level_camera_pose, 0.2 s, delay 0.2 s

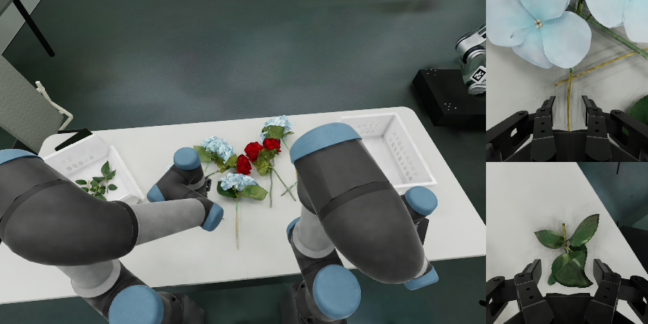R 459 940 322, 1 100 -1, -52 0 -85, 63. L -181 945 470, 0 100 0, 57 0 82, 32. Camera 976, -2 82 57, 100 2 0
R615735330501600499448500415063 L455736367500600500557500582032

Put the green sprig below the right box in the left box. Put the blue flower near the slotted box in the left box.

R615736330500600499448500415063 L455737367500600500557500582032
